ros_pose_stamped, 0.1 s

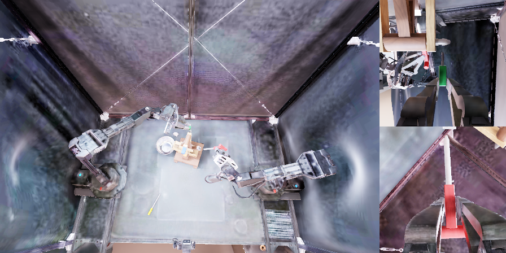R 128 -152 242, 78 30 -54, 21 70 69, 12. L 238 5 281, -26 -94 -22, 96 -27 1, 10. Camera -165 3 1142, 42 -1 -91, 1 -100 1
right_pose: {position: {x: 0.1275, y: -0.1520, z: 0.2421}, orientation: {x: 0.254, y: 0.841, z: 0.294, w: 0.376}}
right_gripper: {position: 0.0123}
left_pose: {position: {x: 0.2377, y: 0.0048, z: 0.2812}, orientation: {x: 0.623, y: 0.471, z: -0.495, w: 0.382}}
left_gripper: {position: 0.0103}

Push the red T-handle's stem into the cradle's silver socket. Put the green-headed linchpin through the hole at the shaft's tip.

right_pose: {position: {x: 0.1329, y: -0.1423, z: 0.2401}, orientation: {x: 0.255, y: 0.836, z: 0.302, w: 0.381}}
right_gripper: {position: 0.0002}
left_pose: {position: {x: 0.2376, y: 0.0031, z: 0.2792}, orientation: {x: 0.620, y: 0.466, z: -0.499, w: 0.387}}
left_gripper: {position: 0.0000}
